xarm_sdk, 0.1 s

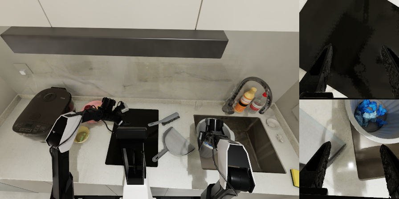R 312 -379 169, 50 -12 -86, -24 -97 -1, 64. L 424 86 175, 32 -59 -74, -87 -49 1, 64. Camera -80 -65 989, 63 1 -77, 1 -100 0
right.set_servo_cartesian([312.0, -379.2, 169.4, -179.5, -30.7, -14.4])
right.set_gripper_position(537)
left.set_servo_cartesian([424.0, 85.8, 175.0, 178.8, -42.1, -60.0])
left.set_gripper_position(539)

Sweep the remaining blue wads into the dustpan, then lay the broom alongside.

right.set_servo_cartesian([314.7, -388.4, 170.2, -179.9, -31.4, -13.7])
right.set_gripper_position(547)
left.set_servo_cartesian([425.4, 91.1, 177.8, 179.4, -41.2, -60.3])
left.set_gripper_position(544)
